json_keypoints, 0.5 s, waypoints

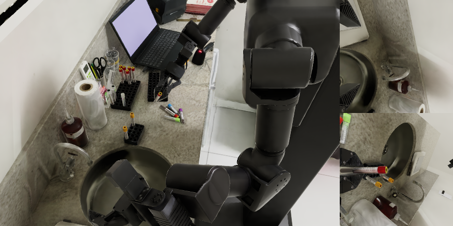R 349 -80 98, 36 84 -41, 89 -19 41, 11. L 376 442 241, 76 -31 -58, -38 -92 -1, 103. Camera 145 741 932, 12 -66 -74, -98 -18 0
{"right": {"points": [306.0, -180.9, 146.9, 335.1, -77.1, 91.8, 363.2, -82.9, 104.7]}, "left": {"points": [284.9, 478.8, 310.2, 352.1, 385.2, 240.2, 399.1, 498.8, 241.3]}}

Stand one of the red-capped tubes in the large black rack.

{"right": {"points": [306.5, -224.2, 122.2, 380.1, -133.8, 92.2, 394.7, -147.2, 94.3]}}
